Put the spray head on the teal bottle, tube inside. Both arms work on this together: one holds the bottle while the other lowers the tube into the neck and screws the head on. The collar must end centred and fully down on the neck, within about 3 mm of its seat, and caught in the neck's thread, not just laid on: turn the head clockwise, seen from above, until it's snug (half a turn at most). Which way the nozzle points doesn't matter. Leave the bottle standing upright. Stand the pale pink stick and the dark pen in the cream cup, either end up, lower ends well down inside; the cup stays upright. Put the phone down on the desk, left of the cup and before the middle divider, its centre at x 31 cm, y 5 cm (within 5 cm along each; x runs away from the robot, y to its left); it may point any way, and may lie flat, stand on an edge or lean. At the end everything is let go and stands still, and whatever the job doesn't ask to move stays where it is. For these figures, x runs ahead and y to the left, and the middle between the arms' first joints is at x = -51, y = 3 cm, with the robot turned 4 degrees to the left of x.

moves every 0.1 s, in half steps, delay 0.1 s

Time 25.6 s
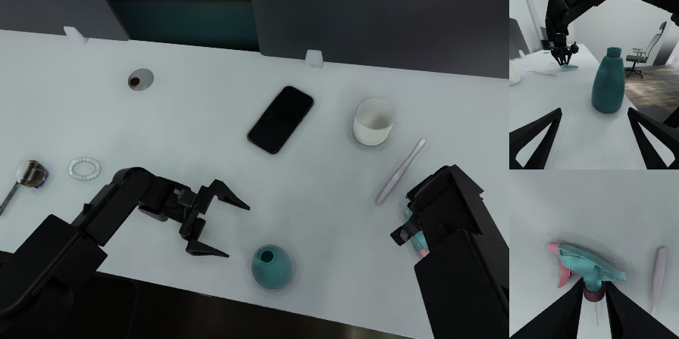C567 R558703301501600501443500582030e538609243 L467690294590511458458496409098e385651265

L513510458501520488500
L515516469501512496500
L508516481e512492504
L503514485e508490503
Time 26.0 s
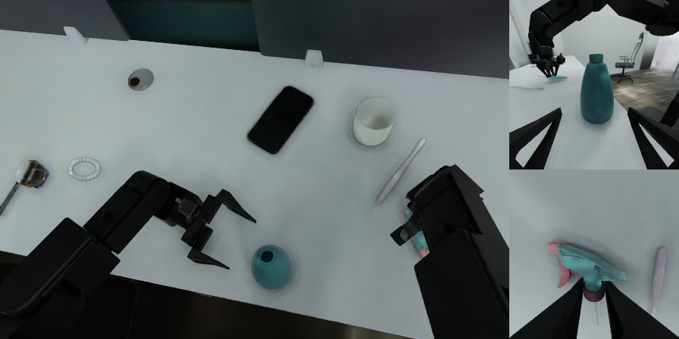C567 R558703301501600501443500582030e538609243 L469690289586503449448501414098e387654265

L499506492
L501490498
L503490500
L501494498
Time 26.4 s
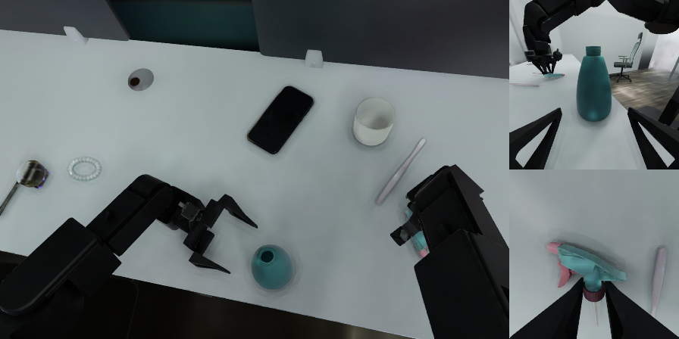C567 R558703301501600501443500582030e538609243 L469692287585504447447500415098e388653266

L501494498
L501496498
hold
hold
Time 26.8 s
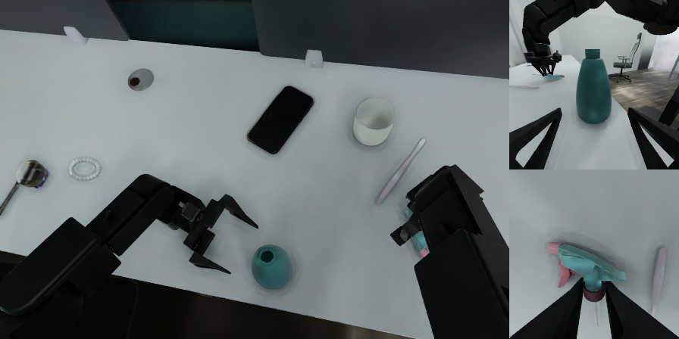C567 R558703301501600501443500582030e538609243 L469691287585503447447500415098e388653266

hold
L511504495
L523508489
L533510482
L541510473498502499500
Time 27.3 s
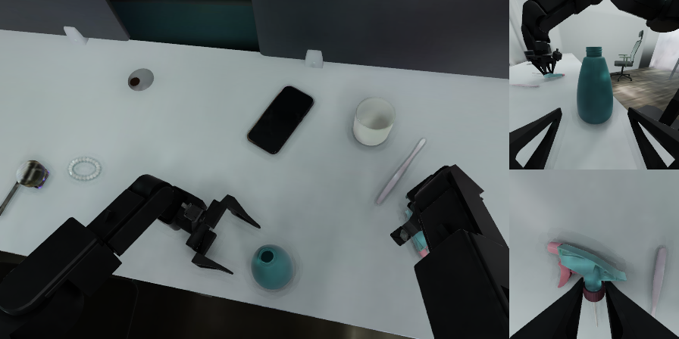C567 R558703301501600501443500582030e538609243 L471692287585505448448500415098e389653266

L544512470e520504502
L541508470e519500504
L531518470500504507500
L529502477
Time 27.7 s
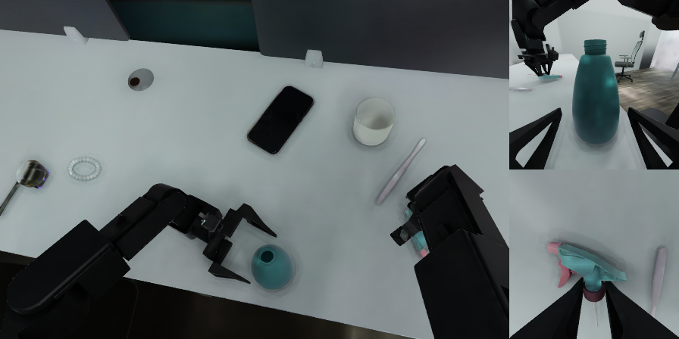C567 R558703301501600501443500582030e538609243 L479693282585504448448500415098e391655266

L523506482
L518504486
L510504490
L506506492e506496502
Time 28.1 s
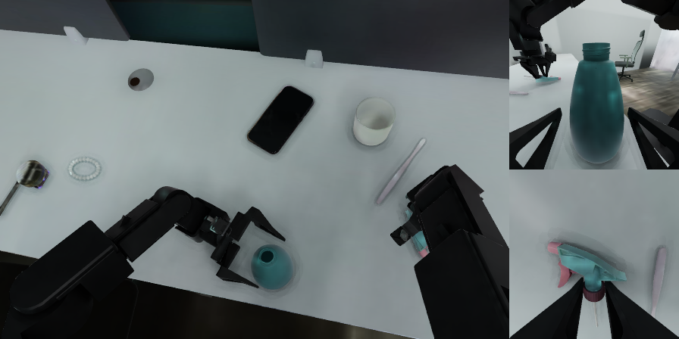C567 R558703301501600501443500582030e538609243 L482693280585505448448500415098e393655266

L505506493e506496502
L500510493
L504498498501502498460
L504498498501502498460
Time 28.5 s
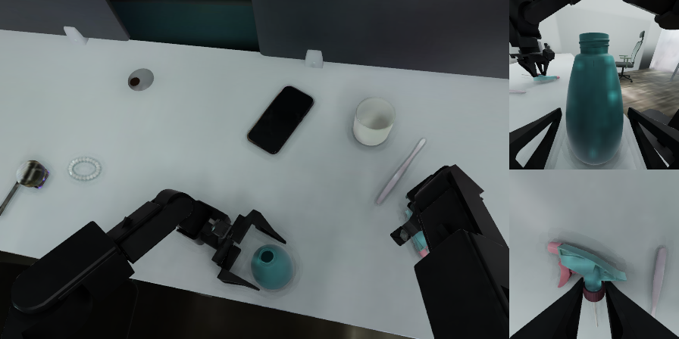C567 R558703301501600501443500582030e538609243 L483694279585504447447499415091e393655266

L504502498502500501460
L501502498500500500460
L498502499498500499460
L498504499500500500460
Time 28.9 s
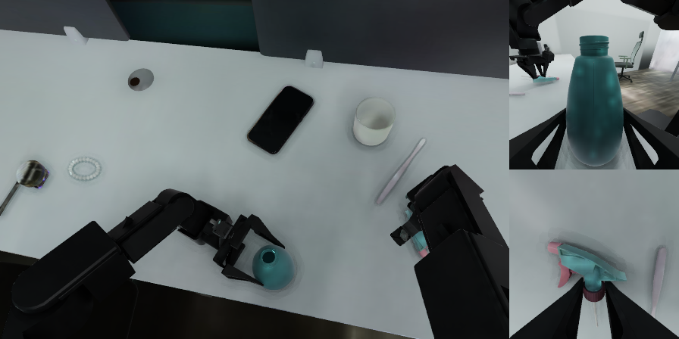C567 R558703301501600501443500582030e538609243 L483693279585504447447500415077e393654266

hold
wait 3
R493474500
R490450497499502504490
R470420493500508514490
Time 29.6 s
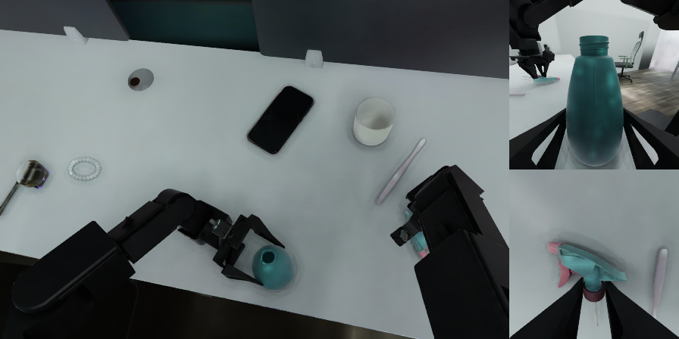C567 R558702300500600499444501583030e538607242 L483694279585504447447500415077e393654266

R456394496499514522490
R429384489498518533490
R413386484495520541490
R396386480492518549490
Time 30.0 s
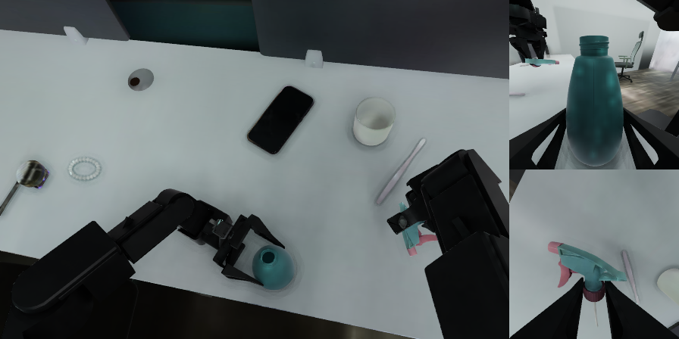C567 R547682297481598496455495589030e537596237 L483694279585504447447500415077e393654266

R401388481490520549490
R396392477487516552490
R393396478486514554490
R388400474484510557490
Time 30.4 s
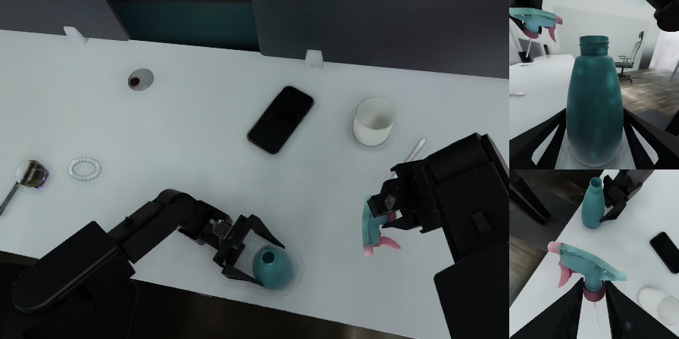C567 R526661292445583492473491596030e537587232 L483694279585504447447500415077e393654266

R388404471481504560490
R381412467479498564490
R378420467476494564490
R385438465477490560490e520524507
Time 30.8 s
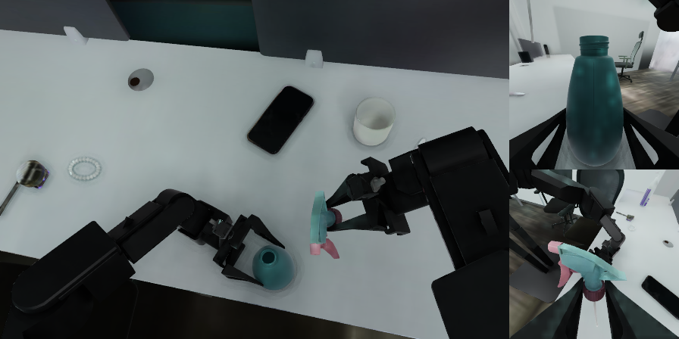C567 R502641286413547485480495598030e537585230 L483693279585504447447500415077e393654266

R394454466479486556490e524536515
R422482469481486548490
R453508476483490530490
R474514484493494517490e525536510
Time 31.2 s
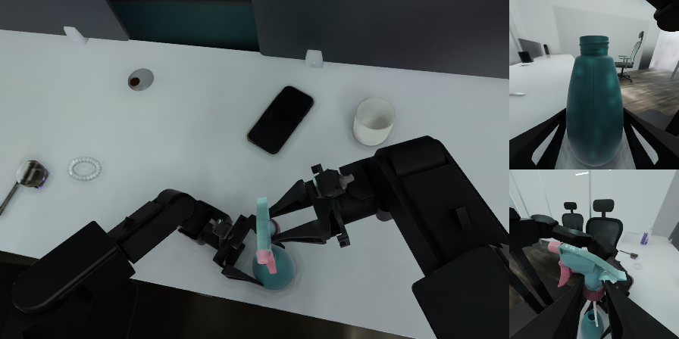C567 R483632281404512474474500597030e539589232 L483694279585504447447500415077e393654266

R487520488496496509490e530536507
R505512493496500509490
R508510496
R502504497
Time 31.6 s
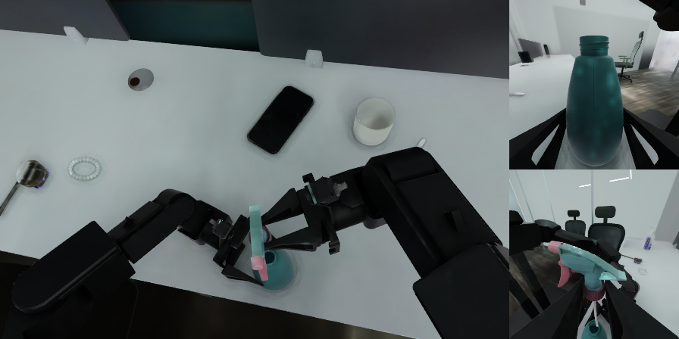C567 R481635279404506472472500596030e542594234 L483694279585504447447500415077e393654266

R501504496
R502504497
R502504497
R502504497
R502504497
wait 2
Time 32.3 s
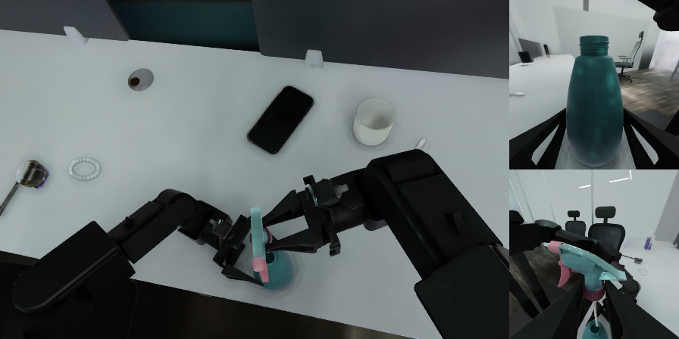C567 R481635279404505472472501596030e543594233 L483694279585504447447500415077e393654266

hold
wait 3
R501504498499500502490
R502508497498500503490
R503510495497500505490
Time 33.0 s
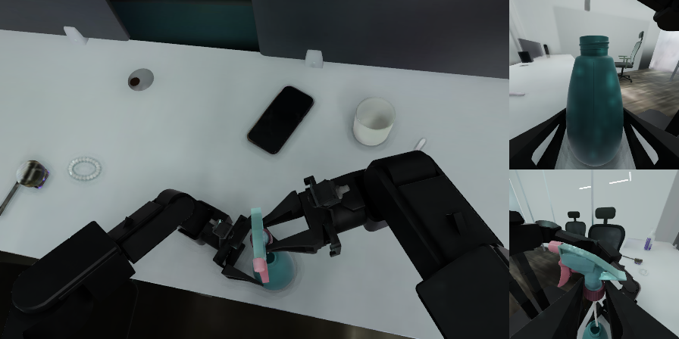C567 R481636279404504472472501596030e543595233 L483694279585504447447500415077e393654266

R502510497
R501508498
R498508499e510516503 L500502500
R500516500e512520504
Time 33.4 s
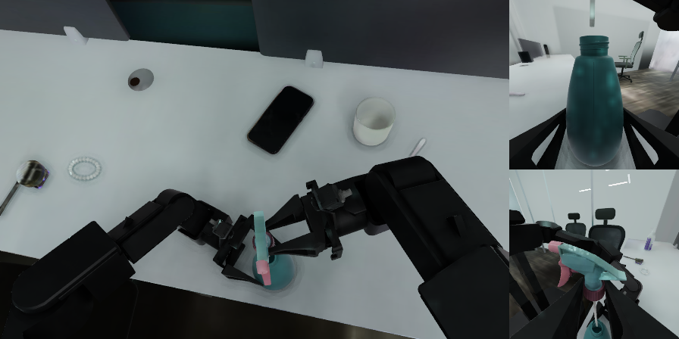C567 R482638278404503472472501596030e545597234 L483694279585504447447500415077e393654266

R502520501 L502502501e508488503
R502538501 L500504503e508488503
R499548502 L498506499
R500564500
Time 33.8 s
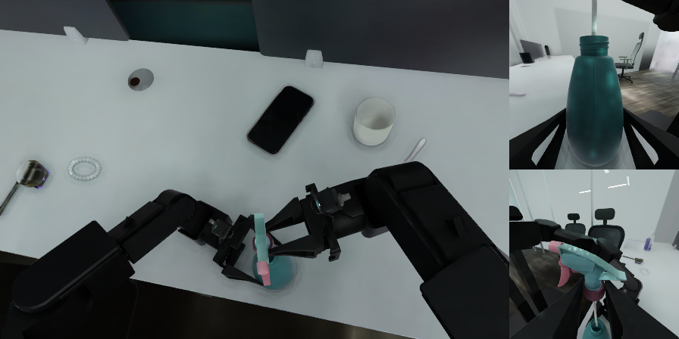C567 R481642279404501473473501596030e546601235 L483694279585503447447500415077e394654266

R500570500
R500566500
R500562500
R502552501
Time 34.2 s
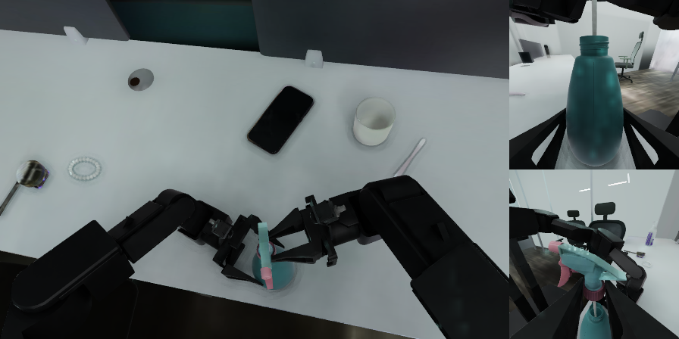C567 R481656279404501472472501596030e547609238 L483694279585503447447500415077e394653267

R500542503
R499526504
R499516504
R500506507 Le506490502
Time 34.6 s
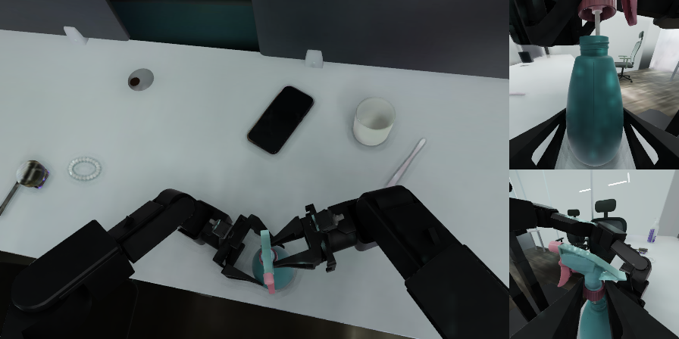C567 R481664278404500472472502596030e547614240 L483694279585504447447500415077e394653267

R500502507 Le506490502
R500502507
R500502507
R500502507
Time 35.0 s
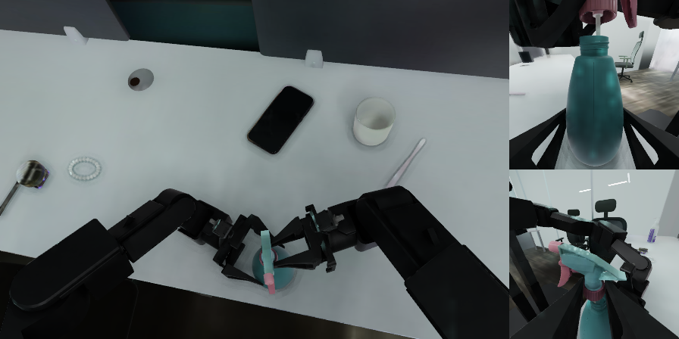C567 R481664278404500472472502596030e547615240 L483694279585504447447500415077e395651267

R499502504
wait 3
R499502502500500497490
R496504502
R493504503499500494490
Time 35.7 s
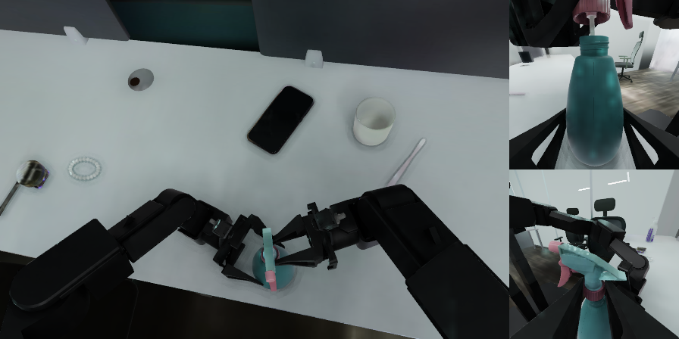C567 R482664279404501473473501596030e547615240 L483694279585504447447500415077e395652267

R489506502500498493490
R487502501
R490500500501498496490
R494500501
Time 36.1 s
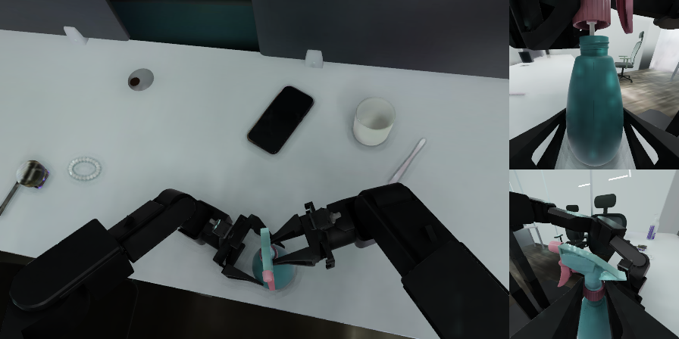C567 R481666279404505472472502596030e546614241 L483694279585503447447500415077e395652267

R496498499
R496498499
R494498498
R496500499
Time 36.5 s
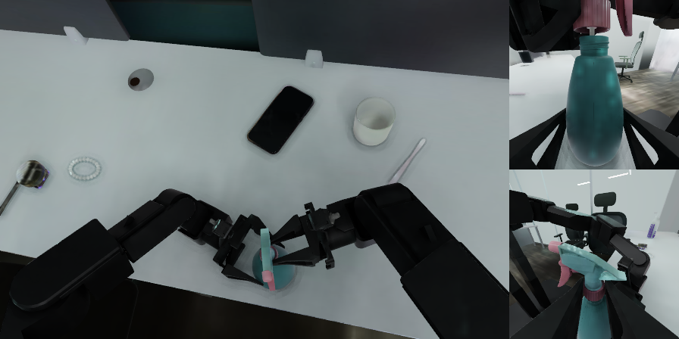C567 R481666279404505472473502596030e546614241 L483694279585503447447500415077e395652267

R496498499
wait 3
R500504500
R500510500
R500516500
R500520500
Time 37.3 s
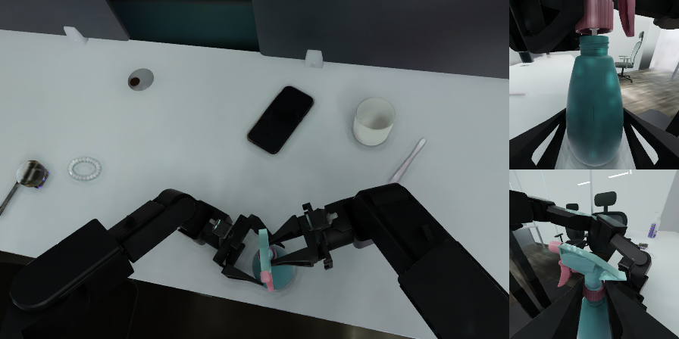C567 R480666279404506472472503596030e545615241 L483694279585503447447500415077e395652267

R500518500
R501522498
R501518498498504499490e493498503 L500500500500496500490
R502514501500508500490e496492499 L499500502500492500490
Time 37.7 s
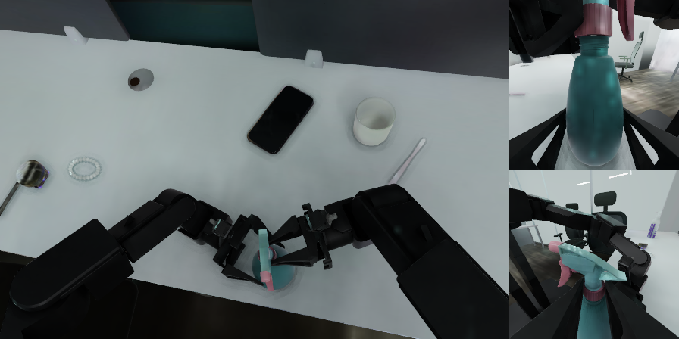C567 R480668280404505473473502596030e545615241 L483694280585504448448500415077e394652267

R499516494501512496490 L499502494500488500490
R499504494500516497490 L499500492497482500490
R502506487497518500490 L499502487498478499490
R500504483496520502490e514476483 L499504484498476499490
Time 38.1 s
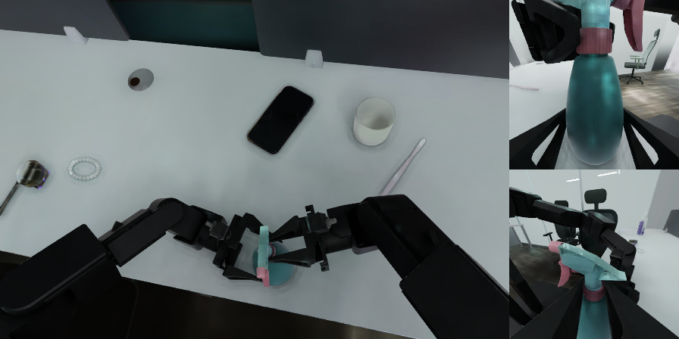C567 R480670282401507485485502599030e545613241 L483694282592504461461500408077e387653265

R501504481497520500490e513470482 L498502482497476500490
R504504481497522498490 L498504479497478500490
R501504478496524502490 L499502477498478499490
R503502478496524502490 L500502476497478500490
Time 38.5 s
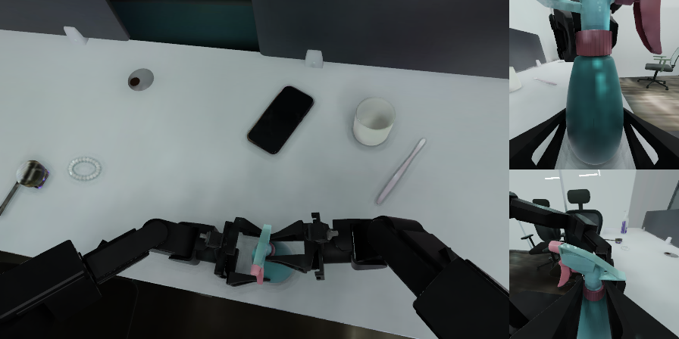C567 R480671283400507504504501600030e548609237 L483694283598504482482501402077e376656262

R502502477494524501490 L500502476496480499490
R501504478496524502490e520482480 L500502476497480498490
R502502480496522502490e516484482 L500502476496478499490
R502504480494522501490 L501502474496480499490
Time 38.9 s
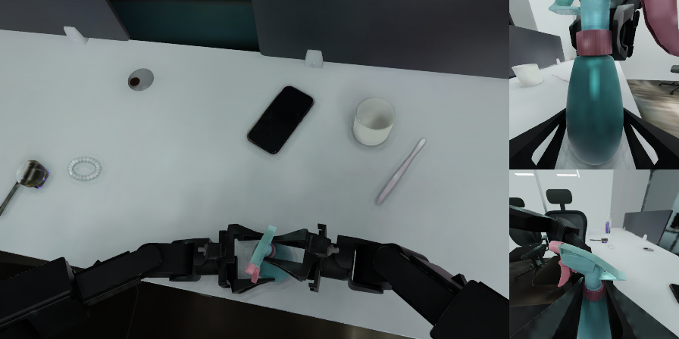C567 R480670283403506524524501597030e553606233 L483693283600503503503502400077e369660258

R501504478495524504490 L503502475498482499490
R501504481495524504490 L502502477496480499490
R500500500500500500490 L500500500500500500490
R500500500500500500490 L500500500500500500490
